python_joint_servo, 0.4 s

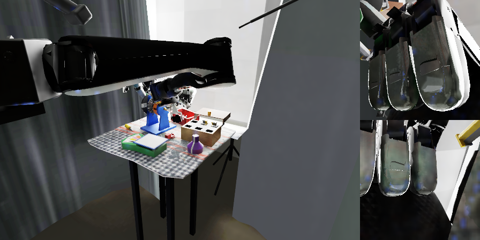R joints -21 -73 51 -104 -61 69, 492 -25 137, 25 91 -32, -96 18 -23, 30, tips 52 102 66, 58 49 73, 21 78 1, 33 77 -15, 45 76 -30. L joints 5 -63 87 -31 28 65, 511 155 151, -26 -79 -55, 96 -18 -21, 12, tips 28 -99 67, 31 -62 74, 12 -85 1, 27 -83 -11, 43 -81 -24. Camera -200 -564 416, 75 55 -37, 59 -81 0
right.servo_j([-0.362, -1.270, 0.884, -1.822, -1.066, 1.210])
right.gripper.move(0.030)
right.move_thumb(0.052, 0.102, 0.066)
right.move_index(0.058, 0.049, 0.073)
right.move_middle(0.021, 0.078, 0.001)
right.move_ring(0.033, 0.077, -0.015)
right.move_little(0.045, 0.076, -0.030)
left.servo_j([0.079, -1.102, 1.527, -0.550, 0.497, 1.137])
left.gripper.move(0.012)
left.move_thumb(0.028, -0.099, 0.067)
left.move_index(0.031, -0.062, 0.074)
left.move_middle(0.012, -0.085, 0.001)
left.move_ring(0.027, -0.083, -0.011)
left.move_little(0.043, -0.081, -0.024)

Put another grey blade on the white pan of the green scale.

right.servo_j([-0.128, -1.297, 1.128, -1.170, -0.827, 0.428])
right.gripper.move(0.028)
right.move_thumb(0.052, 0.101, 0.066)
left.servo_j([0.084, -1.101, 1.525, -0.551, 0.496, 1.143])
left.gripper.move(0.000)
